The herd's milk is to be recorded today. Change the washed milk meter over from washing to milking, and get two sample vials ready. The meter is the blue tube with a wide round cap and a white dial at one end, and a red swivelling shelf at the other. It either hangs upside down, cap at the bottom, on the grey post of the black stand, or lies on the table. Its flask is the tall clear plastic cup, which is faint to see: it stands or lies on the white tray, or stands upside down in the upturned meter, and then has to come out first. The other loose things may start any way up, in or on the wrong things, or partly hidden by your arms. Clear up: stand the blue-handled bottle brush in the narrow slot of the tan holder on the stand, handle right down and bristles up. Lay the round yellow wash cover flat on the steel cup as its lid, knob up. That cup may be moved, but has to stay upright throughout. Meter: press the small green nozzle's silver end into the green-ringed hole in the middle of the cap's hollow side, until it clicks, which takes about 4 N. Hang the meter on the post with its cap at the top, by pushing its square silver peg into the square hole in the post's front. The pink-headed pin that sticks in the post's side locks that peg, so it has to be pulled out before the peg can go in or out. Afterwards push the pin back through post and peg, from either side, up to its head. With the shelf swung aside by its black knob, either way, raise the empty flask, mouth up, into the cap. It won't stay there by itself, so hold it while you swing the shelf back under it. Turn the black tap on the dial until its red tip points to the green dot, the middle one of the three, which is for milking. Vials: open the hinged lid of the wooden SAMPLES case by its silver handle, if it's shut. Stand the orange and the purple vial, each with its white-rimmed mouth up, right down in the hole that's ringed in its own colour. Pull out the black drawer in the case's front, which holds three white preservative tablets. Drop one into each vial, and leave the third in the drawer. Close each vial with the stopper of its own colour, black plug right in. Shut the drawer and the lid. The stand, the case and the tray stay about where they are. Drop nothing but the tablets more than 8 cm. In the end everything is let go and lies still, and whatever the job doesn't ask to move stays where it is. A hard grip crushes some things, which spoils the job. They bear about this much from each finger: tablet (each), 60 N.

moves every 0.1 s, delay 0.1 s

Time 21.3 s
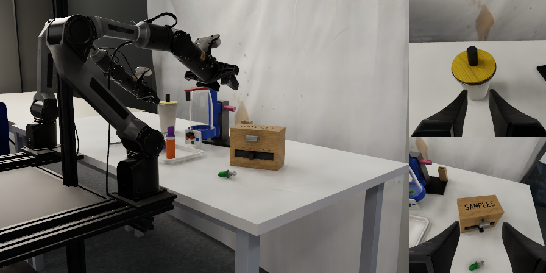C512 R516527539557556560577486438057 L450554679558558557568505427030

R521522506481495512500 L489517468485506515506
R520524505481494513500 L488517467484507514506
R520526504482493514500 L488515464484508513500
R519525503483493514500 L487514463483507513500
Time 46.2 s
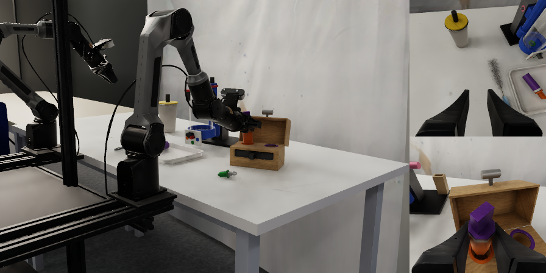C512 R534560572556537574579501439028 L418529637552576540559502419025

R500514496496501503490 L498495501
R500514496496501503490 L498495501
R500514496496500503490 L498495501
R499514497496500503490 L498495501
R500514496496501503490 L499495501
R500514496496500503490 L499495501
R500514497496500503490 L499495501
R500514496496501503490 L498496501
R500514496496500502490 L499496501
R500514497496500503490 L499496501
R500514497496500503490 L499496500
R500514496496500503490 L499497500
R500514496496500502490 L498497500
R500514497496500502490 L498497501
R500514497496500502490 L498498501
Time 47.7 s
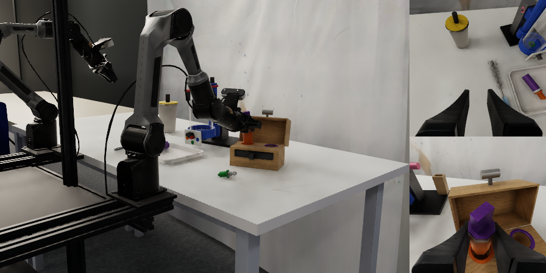C512 R535560572556537574579501439028 L417528637552575540559502419025

R500514497496500502490 L499498501
R500514497496500502490 L499497501
R500514497496500502490 L499497501
R500514497496500502490 L499497501
R500513497496500502490 L499498501
R499513497496500502490 L499498501
R499513497496500502490 L499498501
R499512497496500502490 L499498501
R499512497496500502490 L499498501
R499513497496500502490 L499498501
R499513497496500502490 L499498501
R499512497496500502490 L499498501
R499513497496500502490 L499498500
R499513497496500502490
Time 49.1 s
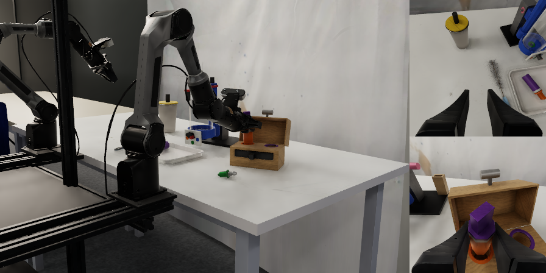C512 R535560572557536574579501439028 L417528637552575540559502419025

R499513497496500502490
R499512497496500502490
R499512497496500502490
R498513495496500502490
R497513494496500502490
R496513492496500502490
R496513491496500502490
R495514490496500502490
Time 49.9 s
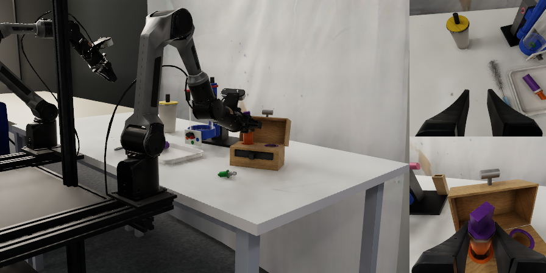C512 R535560571557536574579501439028 L417527637552575541559502419025

R494514489496500503490
R495513490495500503490
R496512491495500503490
R497509494497500502490
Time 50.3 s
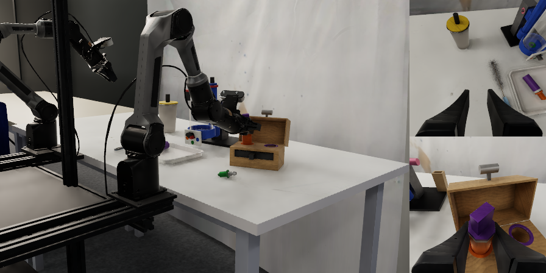C512 R534562570556538573579501439028 L417527637552575541559502419025

R498505495
R499504495
R499504495
R499504495
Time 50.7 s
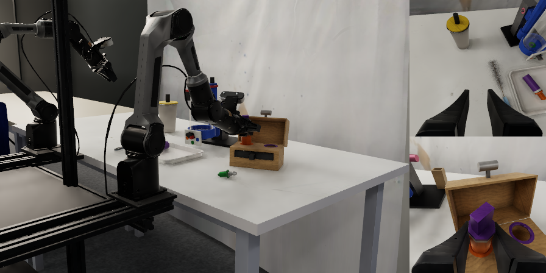C512 R533563570556539573579501439028 L417527637552575541559502419025

R499504496
R499504496
R499504496
R499504496
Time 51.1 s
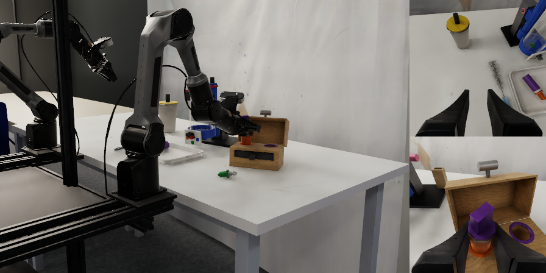C512 R533563569556539573579501439028 L417527637552575541559502419025

R499503496
R499504496
R499504496
R499504496
R499504496
R499504496
R499503497
R500503497
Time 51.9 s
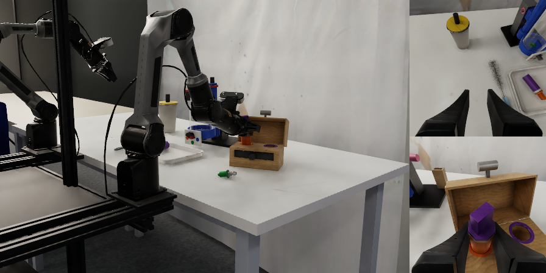C512 R533563569556539573580500440028 L417527637552575541559502419025

R500502498
R500502498
R500502498
R500502498
R500502498
R500502498
R500502498
R500501498
R500502498
R500502498
R501502499498501502490
R501503500496501503490
R502504501493501505490
R502505503491500506490
R503506505490500507490
R503504507491500506490
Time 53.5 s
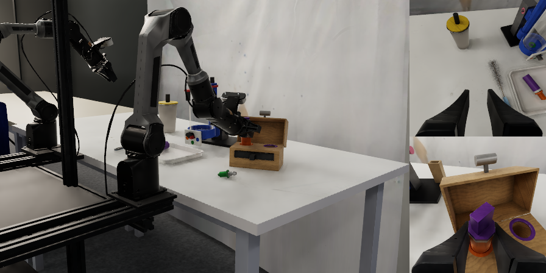C512 R533566569554548569579501439028 L417527637552575541559502419025

R504500508496499502490
R504497511
R504498511
R505501511501499499490
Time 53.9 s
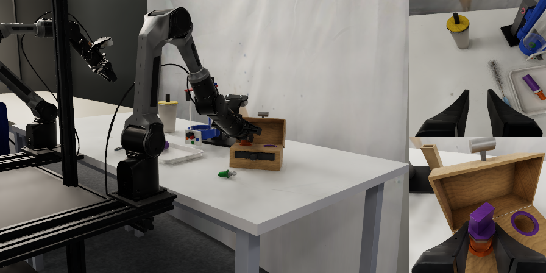C512 R533568568551556565579500438028 L417527637552575541559502419025

R505501511
R504500510
R503498509
R503498509
